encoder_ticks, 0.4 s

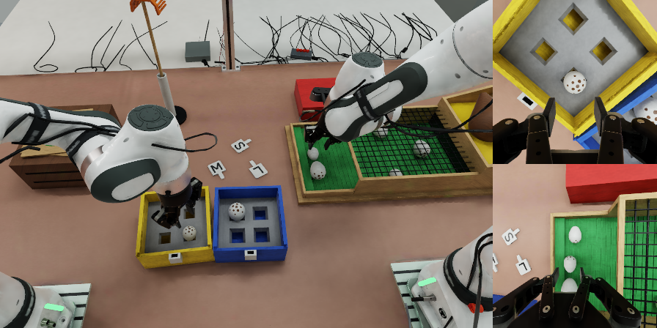R joints 31 9 -1 -143 8 160 24, 443 -264 92, 11 12 -99, -2 -99 -12, 51. L joints -32 -11 -33 -150 -10 140 -104, 182 142 158, 0 0 -100, 74 -67 0, 44. Camera -195 7 869, 60 -4 -80, -7 -100 0
2401,2149,2033,424,2136,3869,2317,51,1687,1919,1674,341,1933,3635,862,44

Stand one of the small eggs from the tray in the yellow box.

2400,2238,2041,454,2147,3928,2308,51,1687,1919,1674,341,1933,3635,862,44
